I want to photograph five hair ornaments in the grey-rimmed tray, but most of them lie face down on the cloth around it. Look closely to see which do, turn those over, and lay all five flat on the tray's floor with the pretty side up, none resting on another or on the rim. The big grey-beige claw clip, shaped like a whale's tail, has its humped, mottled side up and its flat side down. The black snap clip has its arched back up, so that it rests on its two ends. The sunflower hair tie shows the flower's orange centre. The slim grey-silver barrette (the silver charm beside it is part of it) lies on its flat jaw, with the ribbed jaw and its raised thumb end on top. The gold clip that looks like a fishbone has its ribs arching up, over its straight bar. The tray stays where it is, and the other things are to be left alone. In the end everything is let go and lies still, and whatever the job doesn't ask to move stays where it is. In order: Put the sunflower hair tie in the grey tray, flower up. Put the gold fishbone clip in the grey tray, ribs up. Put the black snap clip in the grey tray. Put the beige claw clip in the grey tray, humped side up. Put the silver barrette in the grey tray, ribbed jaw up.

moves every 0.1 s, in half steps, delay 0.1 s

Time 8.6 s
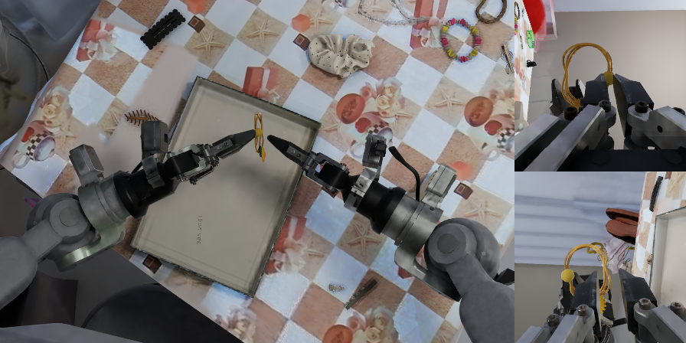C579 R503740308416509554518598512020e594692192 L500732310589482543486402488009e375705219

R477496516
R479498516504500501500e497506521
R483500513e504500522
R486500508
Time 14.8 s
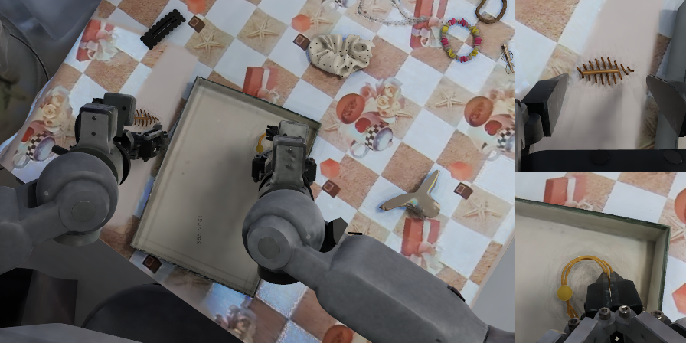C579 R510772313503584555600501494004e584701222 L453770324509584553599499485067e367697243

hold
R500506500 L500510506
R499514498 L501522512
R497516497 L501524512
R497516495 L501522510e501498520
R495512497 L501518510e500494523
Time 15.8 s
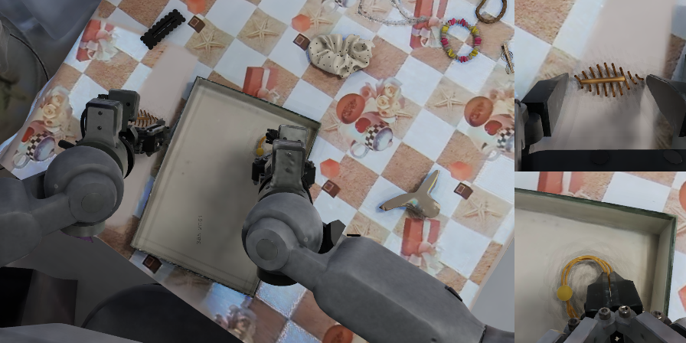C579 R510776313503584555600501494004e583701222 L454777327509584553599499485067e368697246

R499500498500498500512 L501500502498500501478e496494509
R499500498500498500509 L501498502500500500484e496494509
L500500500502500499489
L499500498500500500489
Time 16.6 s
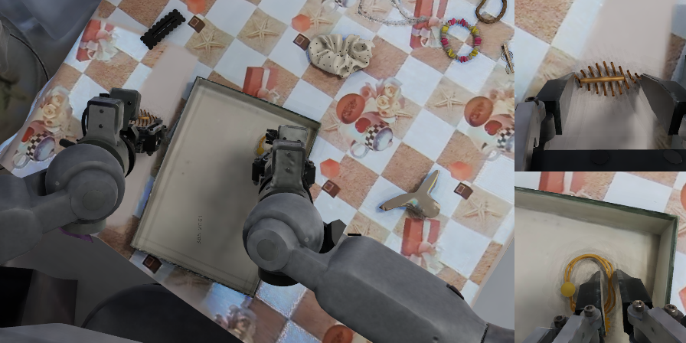C579 R510775312502584555600501495015e585700222 L454776327509585553599499485056e367696247

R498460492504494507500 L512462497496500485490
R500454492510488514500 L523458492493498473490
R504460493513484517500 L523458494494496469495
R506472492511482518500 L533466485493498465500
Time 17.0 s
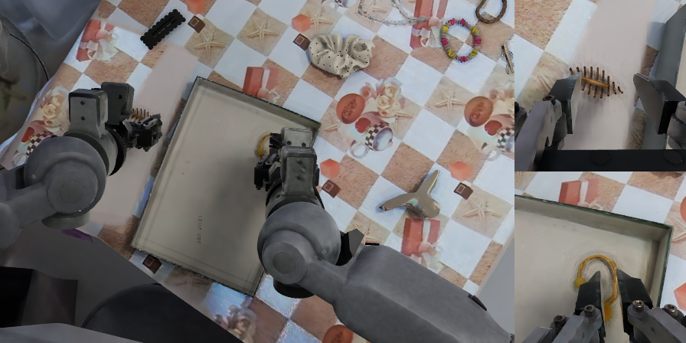C579 R508768311492581558600508502015e590696219 L457769326520584550598485486045e363692247

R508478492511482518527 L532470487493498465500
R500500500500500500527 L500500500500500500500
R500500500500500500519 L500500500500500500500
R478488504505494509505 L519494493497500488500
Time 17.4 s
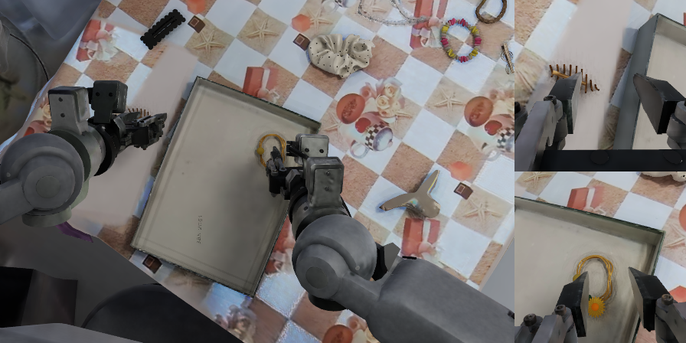C579 R506764310480576561598517512041e597689214 L462766324533582547594469487045e359689244

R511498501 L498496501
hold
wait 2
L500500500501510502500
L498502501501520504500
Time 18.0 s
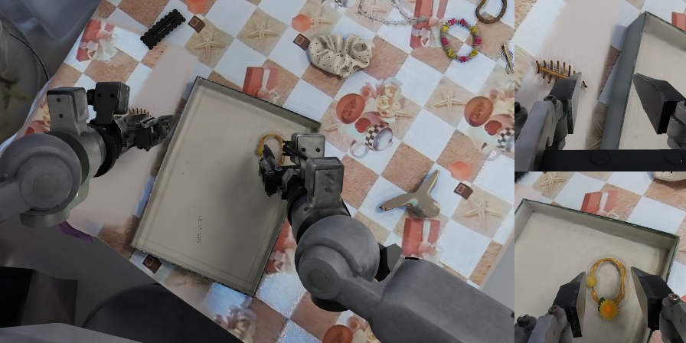C579 R508764310480576562598517512041e598689214 L462765324536581546593468485045e358687245

L491504505504528507500
L489506505504534507500
L487506506504536507500
L486506508505534509500
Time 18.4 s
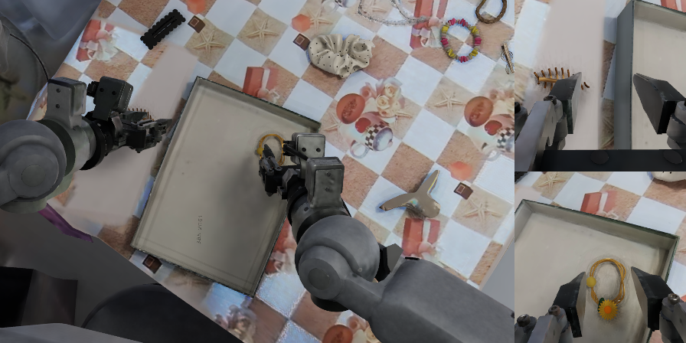C579 R508764310480576562598517512041e598689214 L462766324543582539588472462045e355681249

L487506506505534509500
L489506505505536509500e488458539
L487506506505536509500e491456542
L486506508505536509500
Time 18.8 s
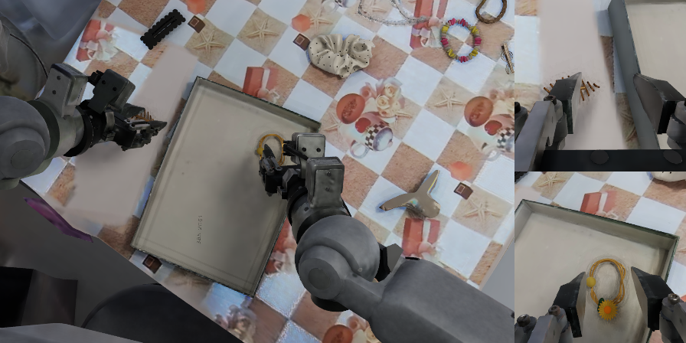C579 R508764310480576562598517512041e598689214 L461766324547583531578478441045e353675254

L487506506505536509500
L486506508505534509500
L488506508504534507500
L486506508504534507500e502470537
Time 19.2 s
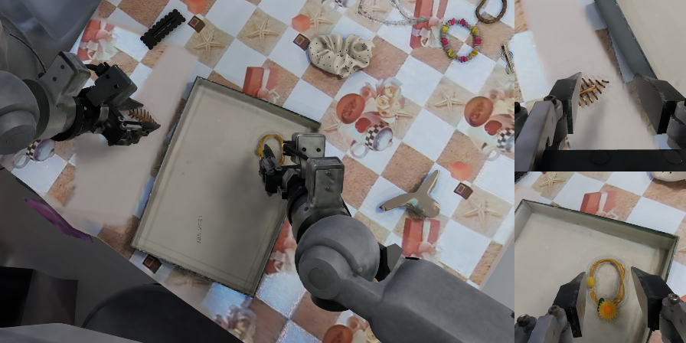C579 R508764310480576562598517512041e598689214 L460767324550585519557485419045e353670260

L486506508505534509500e505470540
L486506508505536509500
L488506508504536507500
L488506509504536507500
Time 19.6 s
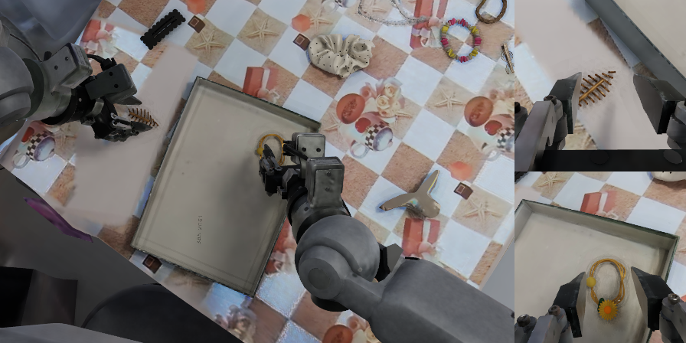C579 R508764310480576562598517512041e598689214 L458768324549587510537490408045e354666266

L490504509504534507500
L490504509504534507500
L489504507505536509500
L490504509506536509500
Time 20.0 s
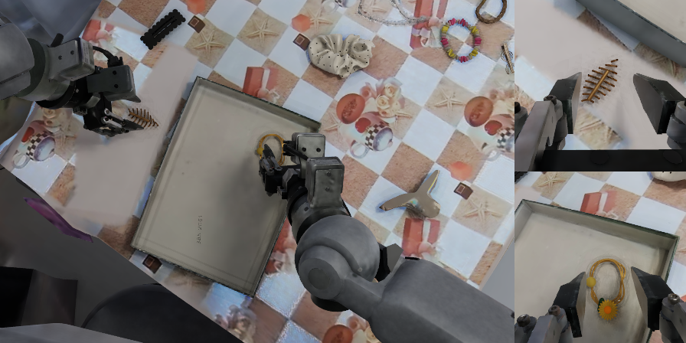C579 R508764310480576562598517512041e598689214 L456769324545589499511494401045e356665272

L492504508506534507500
L489504507504534507500
L491504506503530505500
L496502507503524505500
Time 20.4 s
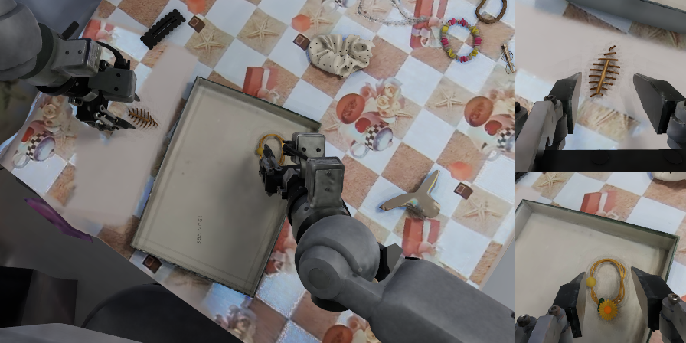C579 R508764310480576562598517512041e598689214 L455770324540591492485497401045e359664277

L497502503501512504500
hold
hold
hold
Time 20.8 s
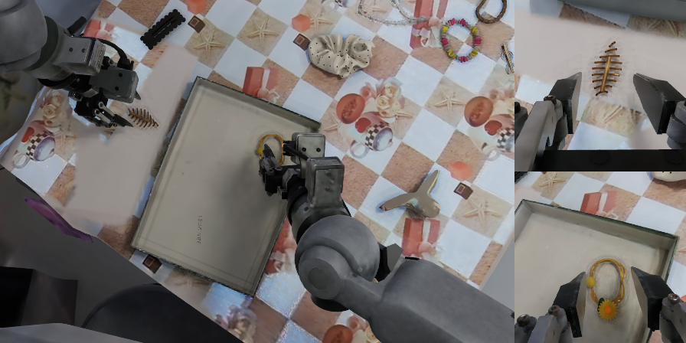C579 R508764310480576562598517512041e598689214 L454770324537592490477498403045e361664279

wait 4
L504512499
L508524498
L507528494
L505526495
L503520497
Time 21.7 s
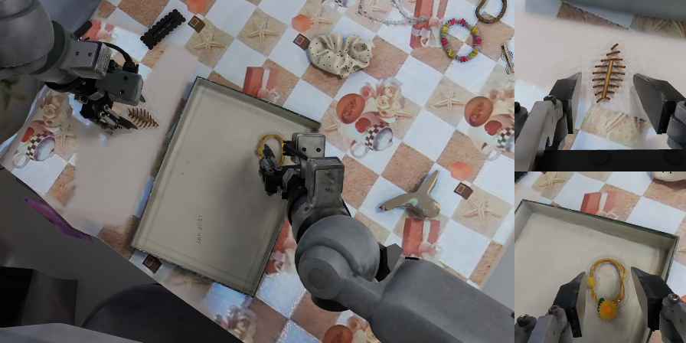C579 R508764310480576562598517512041e598689214 L456774324537592489477498403045e362665280

L503518497
L501512498
L501508498
L499504498500498500473
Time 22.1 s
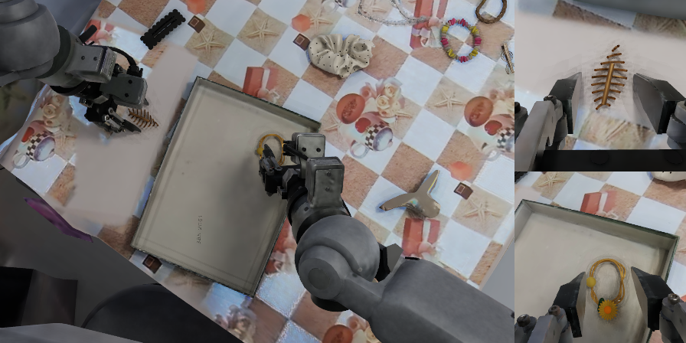C579 R508764310480576562598517512041e598689214 L457776324537592489477498403045e363667280

L499504498500498500473
L499502498500500500480
L498500499500500500490
L498500499500500500490
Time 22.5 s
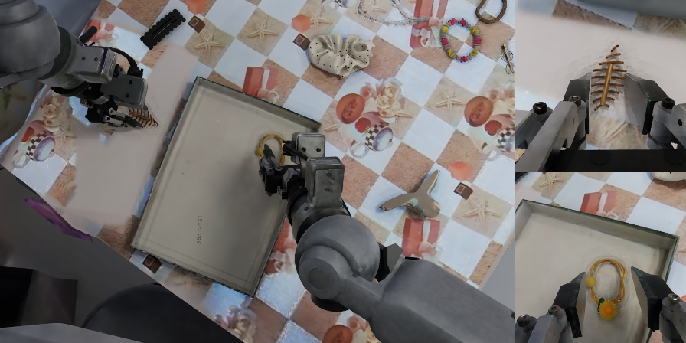C579 R508764310480576562598517512041e598688214 L457777323537592490478498403029e363667280

L499500498500500500490
R499496498499500511526 L500486500
R499492496499502519526 L500470500
R509486494499504525519 L513446501495496489490
R503482489498504532506 L524430498492492477490
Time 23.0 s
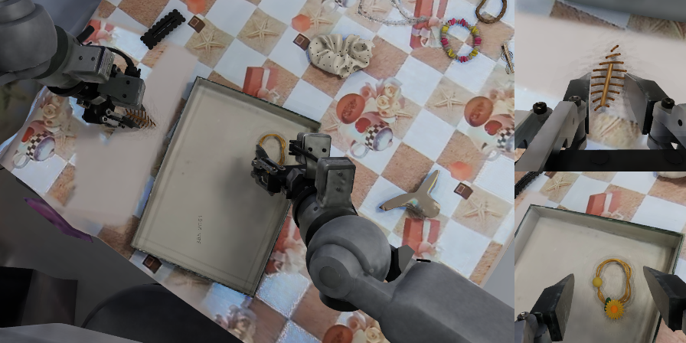C579 R507763310472574561596527511065e600686212 L457773322539592488478497402029e362666280

R509488495499502519500 L513454503496494485490
R507488494497502521500 L525468493495494481490
R500482492496504532500 L546466479488492470490
R512484491497504534500 L545466482487488466490e490520472
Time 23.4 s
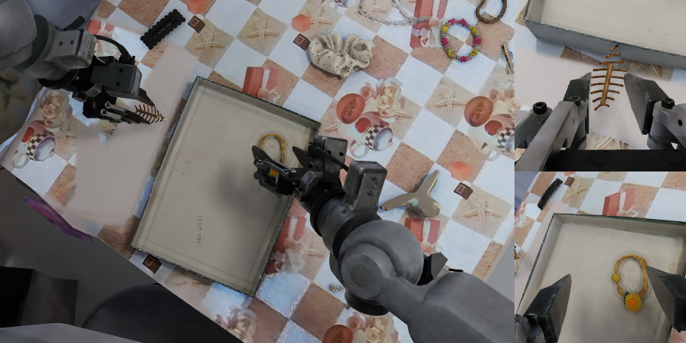C579 R505758308456566561586550508068e604680205 L464761320556581485483493402029e359665276

R510482489497504534500 L544470486487488466490e492524471
R512484491497506534500e509480464 L543470484485488467490
R508482490497504536500e505486465 L543470484487488466490
R510486489497506534500 L545470484487488466490
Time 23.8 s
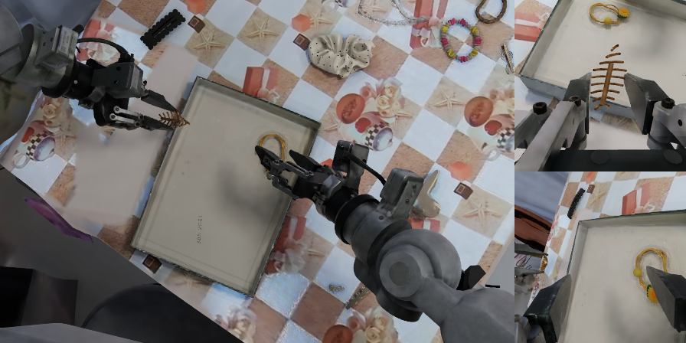C579 R505753306441553561569572505068e607675199 L474753317577562483489487401029e358668271

R510486491497506534500 L545472482485488467490
R505484488497504536500 L547470483487488466490
R510486489497504534500 L547470481487488466490
R507488488495504535500 L547470481484488465490
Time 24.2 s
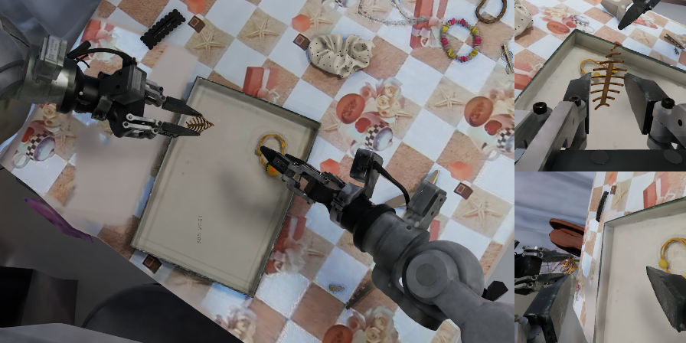C579 R505748304431536562547588502068e607674196 L484746313591539485493479402029e358673268

R505486488495504535500 L545472484484488465490
R503486489497504534500 L545474482485488467490e518548474
R501484489497504536500 L547472481485488467490e521552471
R501486489495504535500 L545470482487488466490
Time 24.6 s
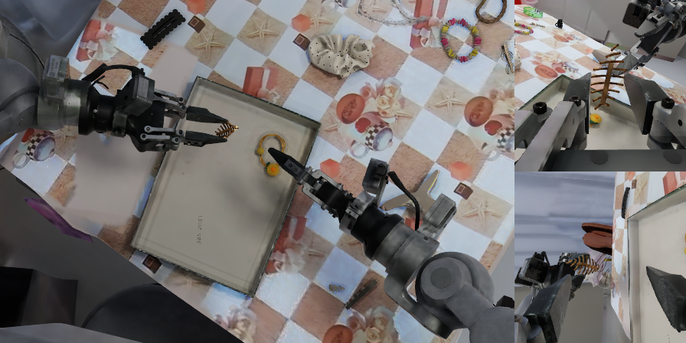C579 R506743302425521563526597499068e606676194 L492740310598516489494471404029e361680264

R502488491496502530500 L538476486488490472490
R500492494497502521500e484522488 L526484489490494480490
R500490494499504525500e482526486 L519486493493494481490
R499480490499504535500 L518488497493492481490
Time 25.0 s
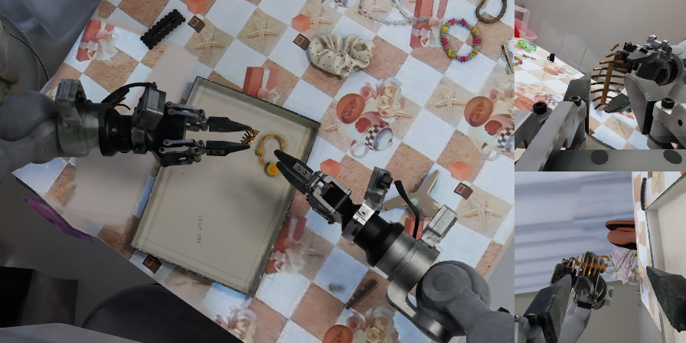C579 R506739301424503565502600497068e603681192 L499734307600494496494464407029e365689261

R496486493497504536500 L512496497495496489490
R493492498496504530500
R489494499496502522500 L497500505
R490498503497500513500
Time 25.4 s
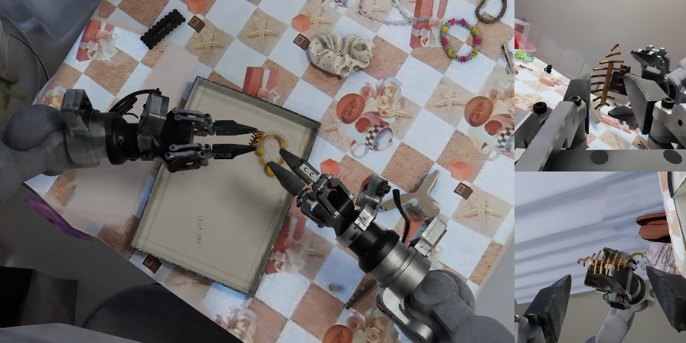C579 R505736300426489567481598495068e599686192 L501733306599489497494462408029e367691259

R491498505498500509500
R489498507500500508500
R489496505500500508500
R491498505
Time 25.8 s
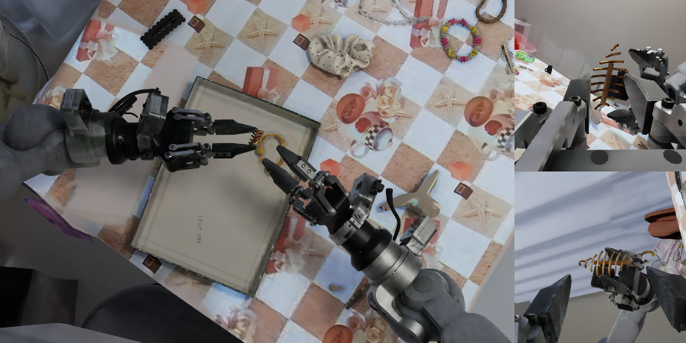C579 R504736302428484567474596494068e597689192 L500733307599489498494462408029e367691259

R494498502
hold
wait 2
R489498507
R481496515
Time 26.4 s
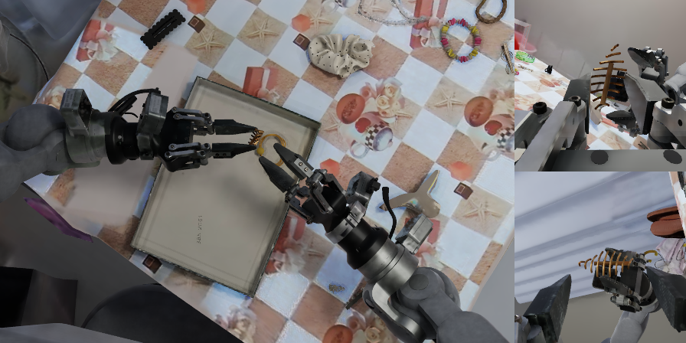C579 R503736302428484567473596494068e596690193 L500733307599489498494462408029e367691259

R478492518501498502500
R479492516
R485494514
R490496511
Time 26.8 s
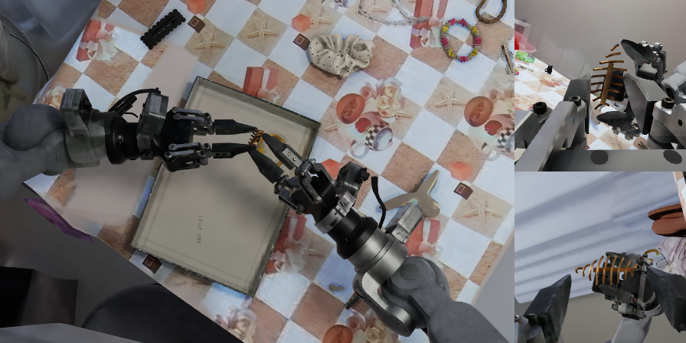C579 R498735306427484567473596494068e594693195 L500733307599489498494462408029e367691259

R493498506
R495498503
R499500502502500499477
R500498500502500499477
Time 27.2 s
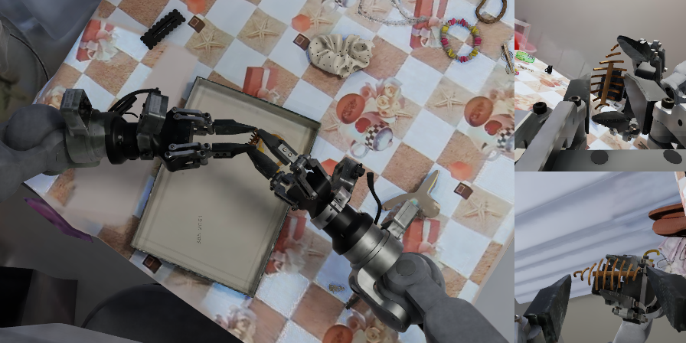C579 R497734307427483567473596494062e594693195 L500733307599489498494462408029e367691259

R500500500500500500483
R500500500500500500490
R500500500500500500490
R500500500500500500490
L500500500500500500514
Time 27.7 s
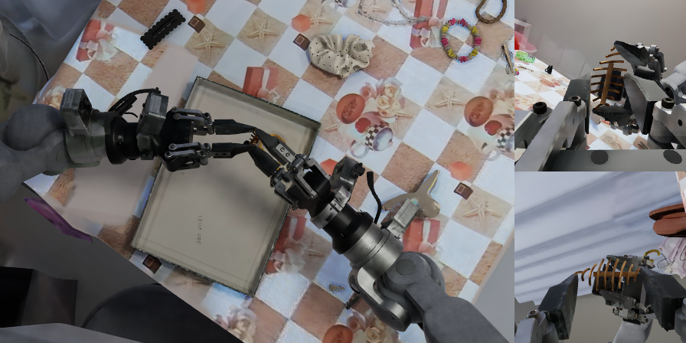C579 R497734307427483567473596494056e593693196 L500733307599489498494462408029e367691259

L500500500500500500511
L500500500500500500508
hold
hold
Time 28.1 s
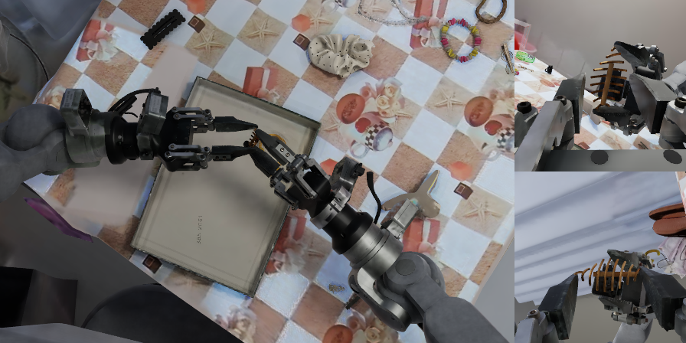C579 R497734307427483567473596494056e594693196 L500733307599489498494462408039e367691259

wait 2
R510500499 L486502502
R520498499501500498490 L471502501
R518506499506494484490 L456512512499494511500
R511512501509490471490 L449520520499492519500
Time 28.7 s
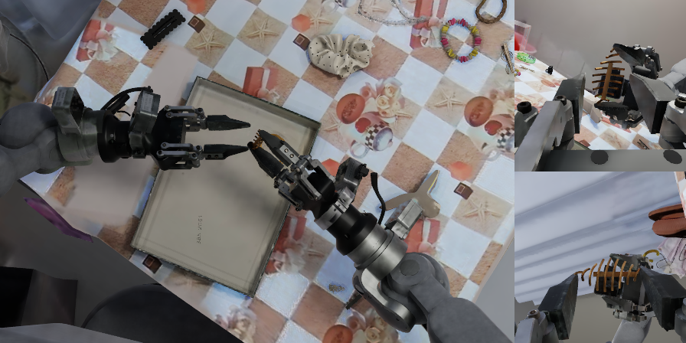C579 R499735306425486565477597495056e595692196 L495734308600492500497462408039e365689259

R501514504512488466490 L459520525499492521500
R490516501512488466490 L472520534500492523500
R486518502512488466490 L477518537500492523506
R485518498512488466490 L475518540500490523506e484480494
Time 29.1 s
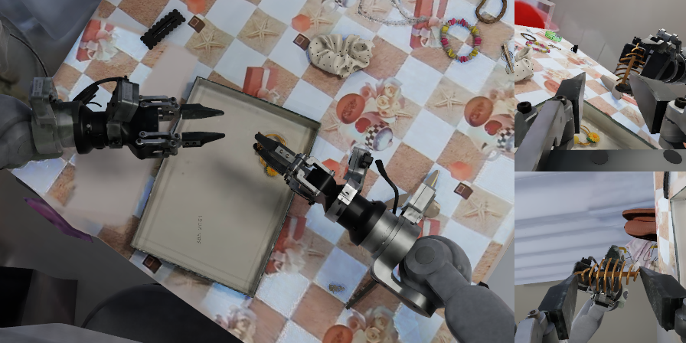C579 R498739306419500558500600501056e599688198 L488739314600507505507462408039e359682258

R485518500513488463490 L475520538498490523505e486484493
R484518500511486464490 L475518538497490521500
R484516500512486466490 L475520538500492523500
R485516500512486466490 L475520540500492523500
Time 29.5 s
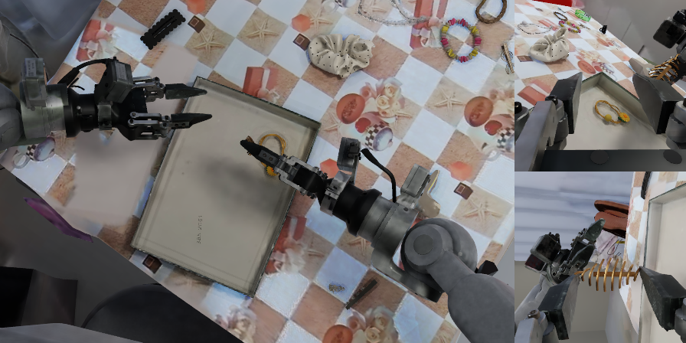C579 R495746306416520550529595511056e601685202 L482745324596526513522463410044e356678258

R485518498512488466490 L474518542500490523500
R483516498513488465490 L474520540500490523500
R481516499512486466490 L475518538500492523500
R481516499512486466490 L475518540500492523500
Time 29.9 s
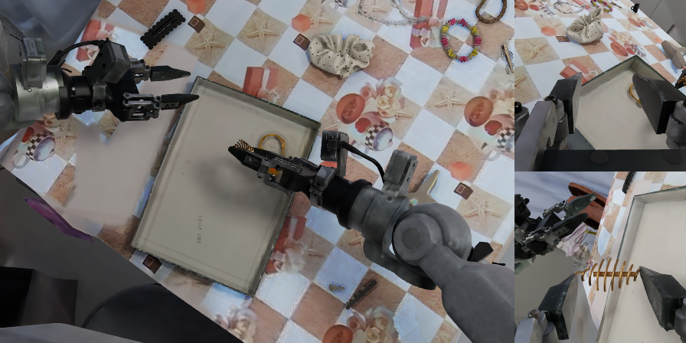C579 R492751305419536546549584521056e602683205 L477749332589540519534467412044e355674259

R482514501512486466490e493510514 L476518542500492523500
R478514496512486466490e490512517 L475520540500490523500
R478512502512488468490 L475520540500490523500e505508505
R477514498512486468490 L475520538500492523500e510512506
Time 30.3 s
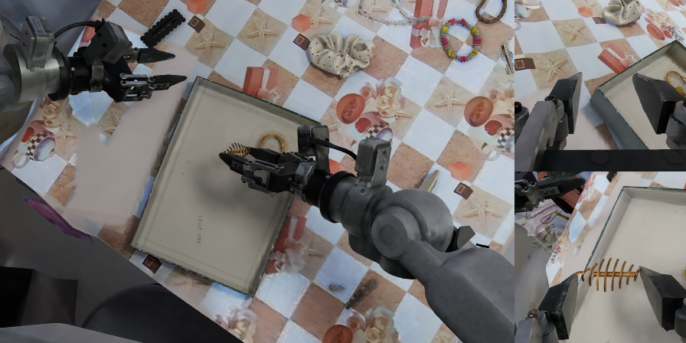C579 R490756305428556542569564534056e601685209 L471755341578558525546474415044e355673262

R477516498512486468490 L476518542499490521500
R477516498512486466490 L476520542500490523500
R476516496512486466490 L477520544500492523500
R474516497512486468490e486506556 L476520542500492523500
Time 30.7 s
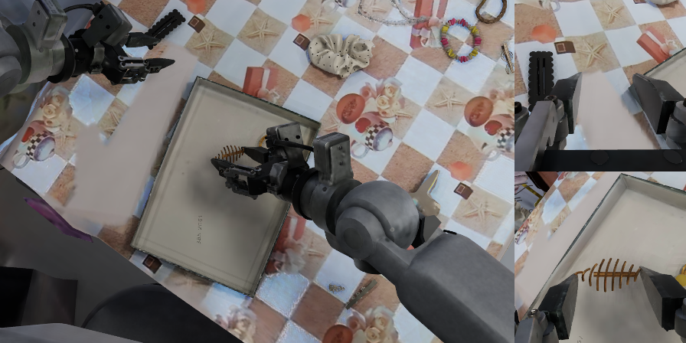C579 R488761305440568541579543544056e599687215 L466759349567568529555481418044e357675264

R476518496510486466490e484502564 L474524542500490523500
R479516497508484469490 L477522537499492521500
R479506499507488481490 L485514523499494513500
R487510499506492484490 L491514519499494513500
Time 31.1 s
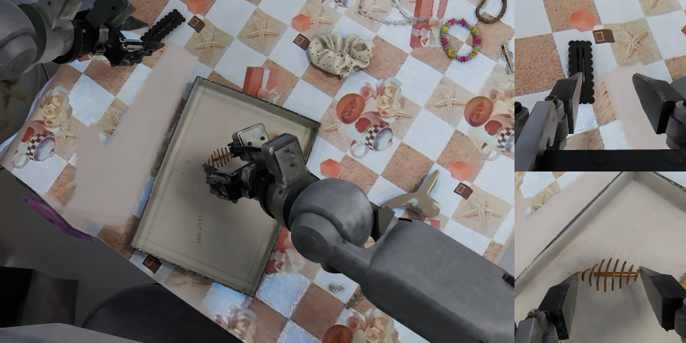C579 R485765305452578541582522553056e595689225 L461764357554578533562490422044e361677269

R491516496505494480490e491490550 L492518517499494513500e512490530
R487512497506494484490e491482558 L496514518501496510500e511484532
R491508498507492486490 L489516513499498511500
R496508499504494491490 L496512507500498506500
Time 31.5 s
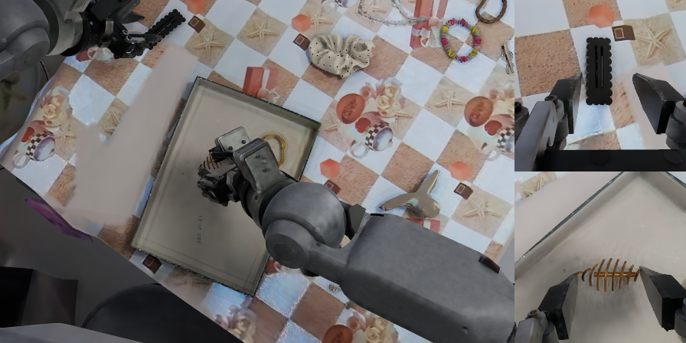C579 R483768305462582543581508558056e593687234 L459767361545582534566495425044e363676273

R494508500500496494490e497484536 L502510506499498504500
R498510501500498494490e499476542 L502512501500500506500e508488521
R501510502504496493490 L505512503e507482525
R500514500502496493490 L501512504500500506500
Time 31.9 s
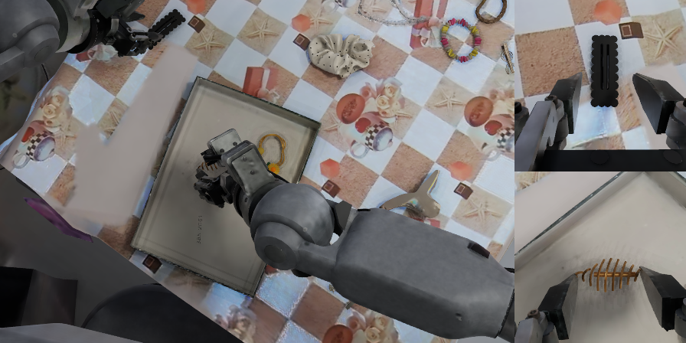C579 R483770305464583543580504559056e592685240 L460769362543583535566497425044e365675276

R499512498502498493490e493482535 L499514504500498506500
R501506502e496480532 L504506501
L499504498e500490508
L498504499e500490506
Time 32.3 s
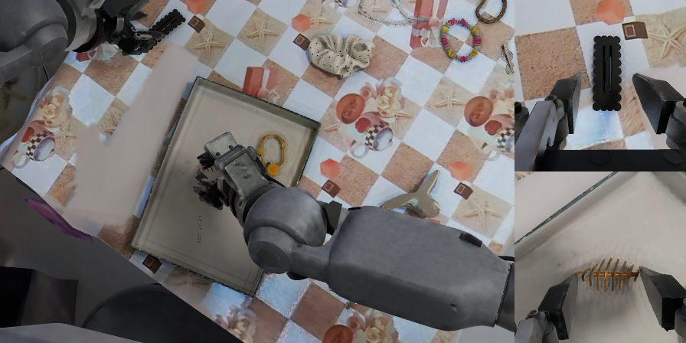C579 R483771305466583544580501560056e591683244 L460770363541584535567499426044e366675278

L496502501
L498504499
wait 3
R500506500 L504512501
R500514500 L510524506
